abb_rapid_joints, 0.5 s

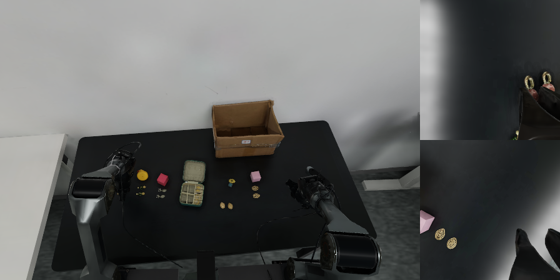R joints -7 81 -37 -16 40 56, 239 -369 139, 15 -21 -97, -79 -61 1, 26. L joints -2 124 -70 22 49 -116, 349 336 34, -9 29 -95, 99 12 -6, 14. Camera -80 -5 1050, 55 -4 -83, -5 -100 1
T_ROB_R: MoveAbsJ [-7.4,81.0,-37.0,-16.0,40.3,56.2], vmax, fine, tool0;
T_ROB_R: g_MoveTo 25.9;
T_ROB_L: MoveAbsJ [-2.2,124.3,-69.7,21.9,49.2,-116.1], vmax, fine, tool0;
T_ROB_L: g_MoveTo 14.2;

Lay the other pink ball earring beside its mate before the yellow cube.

T_ROB_R: g_MoveTo 24.7;
T_ROB_L: MoveAbsJ [-1.0,125.2,-67.4,22.8,44.1,-116.4], vmax, fine, tool0;
T_ROB_L: g_MoveTo 10.6;
